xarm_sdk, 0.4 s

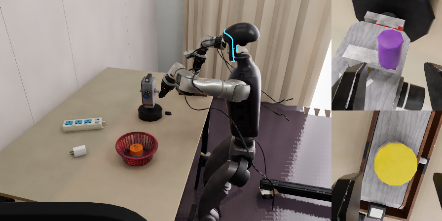R 297 -310 140, 23 12 -97, 45 -89 0, 53. L 362 36 153, 54 -15 -83, -19 94 -29, 44. Camera -97 1120 756, 32 -80 -51, -93 -37 0
right.set_servo_cartesian([296.8, -309.8, 140.3, -179.8, -14.9, 26.6])
right.set_gripper_position(556)
left.set_servo_cartesian([361.5, 35.9, 153.4, -160.5, 28.3, -159.3])
left.set_gripper_position(454)

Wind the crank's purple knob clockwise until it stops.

right.set_servo_cartesian([296.8, -310.0, 140.3, -179.8, -14.9, 26.5])
right.set_gripper_position(562)
left.set_servo_cartesian([340.3, 36.2, 179.9, -160.6, 27.1, -160.1])
left.set_gripper_position(461)
